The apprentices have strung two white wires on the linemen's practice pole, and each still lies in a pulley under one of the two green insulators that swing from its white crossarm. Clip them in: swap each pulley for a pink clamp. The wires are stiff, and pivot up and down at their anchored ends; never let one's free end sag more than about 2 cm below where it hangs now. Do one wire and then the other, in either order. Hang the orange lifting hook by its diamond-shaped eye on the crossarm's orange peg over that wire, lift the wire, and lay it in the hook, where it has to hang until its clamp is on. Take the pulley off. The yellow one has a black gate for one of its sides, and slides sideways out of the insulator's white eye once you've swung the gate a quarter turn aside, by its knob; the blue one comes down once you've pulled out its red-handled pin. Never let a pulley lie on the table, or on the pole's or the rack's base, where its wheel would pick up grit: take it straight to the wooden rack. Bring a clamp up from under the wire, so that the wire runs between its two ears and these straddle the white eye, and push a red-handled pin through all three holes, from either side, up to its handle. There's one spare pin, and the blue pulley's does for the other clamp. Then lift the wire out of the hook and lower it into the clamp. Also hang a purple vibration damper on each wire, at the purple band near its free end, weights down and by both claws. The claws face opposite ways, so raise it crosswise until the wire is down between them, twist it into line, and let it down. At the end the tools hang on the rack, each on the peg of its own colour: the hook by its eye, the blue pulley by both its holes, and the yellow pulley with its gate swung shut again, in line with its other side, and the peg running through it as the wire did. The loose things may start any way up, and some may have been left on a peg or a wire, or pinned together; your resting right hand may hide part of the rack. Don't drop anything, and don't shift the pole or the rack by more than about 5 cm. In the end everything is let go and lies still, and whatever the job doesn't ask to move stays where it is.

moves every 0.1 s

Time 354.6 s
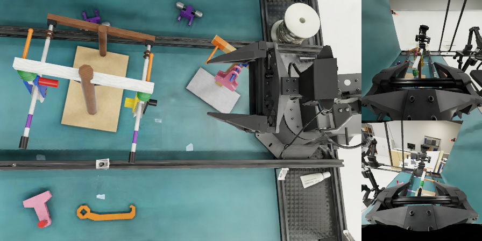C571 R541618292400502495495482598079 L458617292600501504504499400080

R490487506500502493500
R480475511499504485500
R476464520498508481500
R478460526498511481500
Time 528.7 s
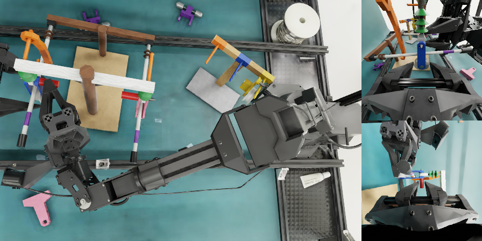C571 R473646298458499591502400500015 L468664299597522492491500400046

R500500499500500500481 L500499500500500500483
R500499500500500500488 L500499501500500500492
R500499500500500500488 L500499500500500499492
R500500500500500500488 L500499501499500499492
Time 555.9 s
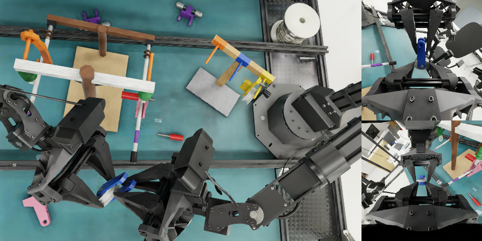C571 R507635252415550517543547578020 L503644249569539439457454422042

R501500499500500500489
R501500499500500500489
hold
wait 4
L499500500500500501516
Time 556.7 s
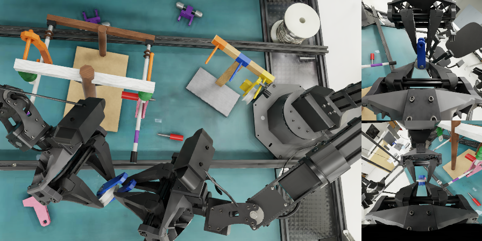C571 R507635252415550517543547577020 L503643249569539439457454422044

R501501499 L499501499500501501516
L500500499500501500511
hold
R504498498 L490496509
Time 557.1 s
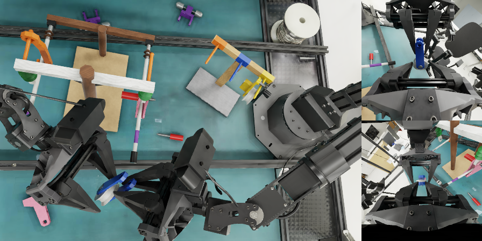C571 R507635252415550518543547577020 L502643248568539438457454423056

R507496497 L480490517
R510495496 L478498523505497500500
R512494496 L479509522509495500500
R516496508498506498490 L486525519515493500500
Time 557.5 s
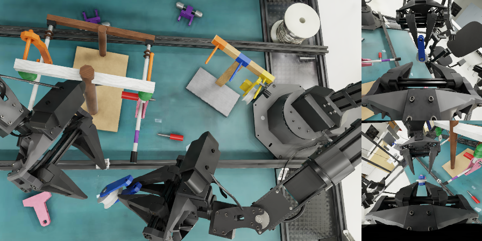C571 R509634252416550518544547576020 L497640255572541444458460418057

R521500520496513495490 L491532517518492500500
R524502526496518492490 L496533514519491500500
R525503527496520491490 L497531512520492499500
R524503525496520491490 L500527511520492500500
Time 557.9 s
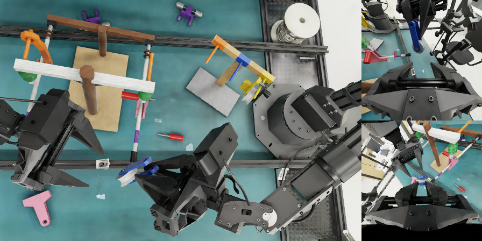C571 R517636260426559534564544563020 L497647260579548462465484408057

R523500523495520492490 L502526512519492502500
R522500522495520493490 L502529510519493506506
R522502522495520492490 L502532508519494510506
R521504523495521492490 L502529505518497513506
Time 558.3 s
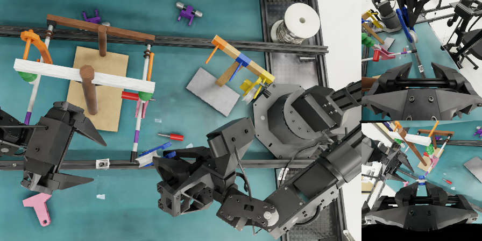C571 R525638267443567547581539543020 L498653264580557480472506404062

R520505525496521492490 L503523504516498510500
R513504517497514494490 L501521501511501512500
R513507517498514494490 L500519499509504514500
R516510519497517493490 L499521496509505518500
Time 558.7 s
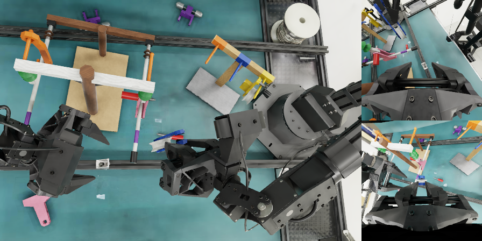C571 R531640273458573554591534525020 L498657265573568489467520408064

R519513523497520491490 L496520493508507520505
R520515524497521490490 L494518490507509520505
R521515523497521490490 L492515489507510519505
R521514522497521490490 L491513488507511519500
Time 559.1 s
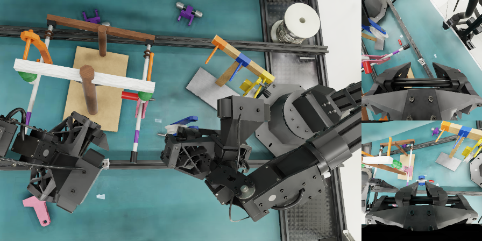C571 R538644281480578559597525500020 L497660262555583489452521415070

R521514521497521490490 L488513488508512519500
R521513521497522490490 L484512487508512519500
R522513521497522489490 L480512485509512518500
R523512521497521489490 L478512483509513518500
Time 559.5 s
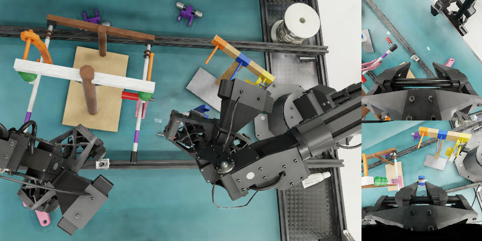C571 R545648287504582558596514474020 L491662257536593491436518425071

R523513522497521490490 L475512482509514517500
R525515522498522489490 L473512482509514517500
R525514522498519490490 L470513482509514517500
R525513522498516491490 L469512483510514517500
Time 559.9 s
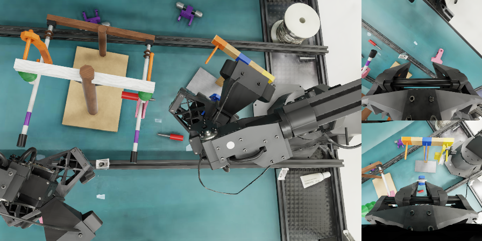C571 R551651294525582551588504452020 L481664251517598496422511439071

R522509521499509494490 L467512485509515517500
R519505520500505496490 L467512487509514516500
R513501514 L477510493506510511500
R508501508 L481512496505508509500
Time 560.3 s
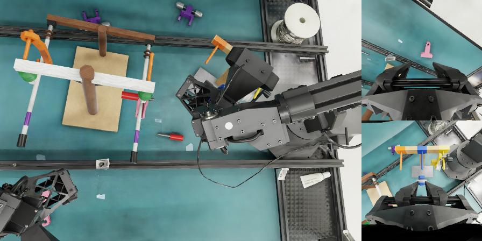C571 R556653300531581550584501446020 L472665246503600502412504453071

R506501504 L483514498505507508500
R505501503 L483515499505506508500
R505501502 L486519500504505507500
R505501502 L490521503503503505500
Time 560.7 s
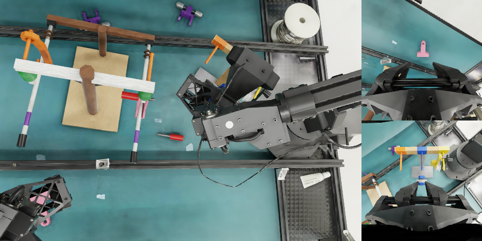C571 R556653300531581550584500446020 L468667245499600505409501458071

R505501502 L493521505502501504500
R504501502 L494520505502500504500
R504501502 L494519505502500504500
R503501502 L494519505502500503500
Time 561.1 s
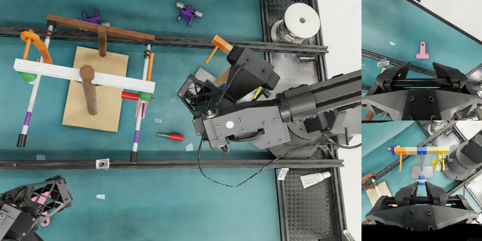C571 R556653300531581550585500447020 L468670245499600504409501459071

R503501502 L494519506503501503500
R503501502 L494516506503500503500
R503500501 L494513505502500503500
R503500501 L494511505502500503500
